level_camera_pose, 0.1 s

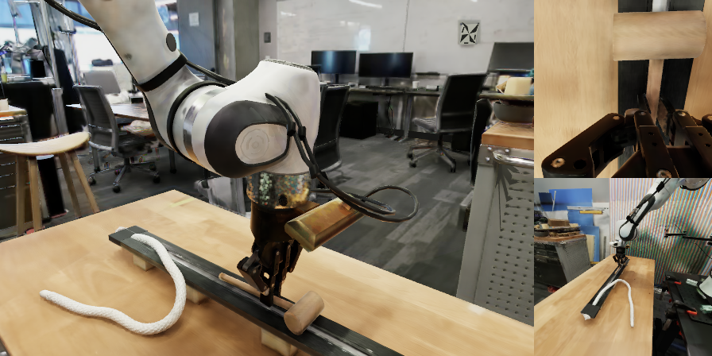R 2 353 493, -7 100 5, -65 0 -76, 11. Camera 430, 0 31 95, 100 1 0
R500588373493600505435500424011

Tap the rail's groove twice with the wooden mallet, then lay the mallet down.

R504580371490599509436500423000
